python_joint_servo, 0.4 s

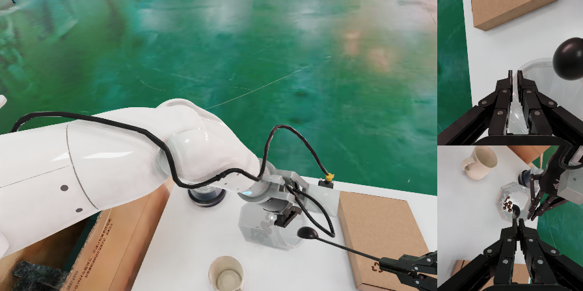R joints 67 -21 -45 78 -52 -69 -41, 390 -141 272, 27 78 -57, 76 19 62, 3. L joints -99 71 84 -72 107 57 -44, 528 -17 149, 31 -38 -87, -93 8 -37, 6. Camera 222 36 729, 60 23 -76, 23 -97 -11
right.servo_j([1.162, -0.374, -0.784, 1.367, -0.913, -1.207, -0.720])
right.gripper.move(0.003)
left.servo_j([-1.727, 1.242, 1.458, -1.264, 1.864, 0.999, -0.769])
left.gripper.move(0.006)

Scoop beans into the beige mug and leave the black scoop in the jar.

right.servo_j([1.166, -0.377, -0.783, 1.361, -0.913, -1.210, -0.725])
right.gripper.move(0.000)
left.servo_j([-1.726, 1.240, 1.463, -1.265, 1.861, 1.008, -0.771])
left.gripper.move(0.000)
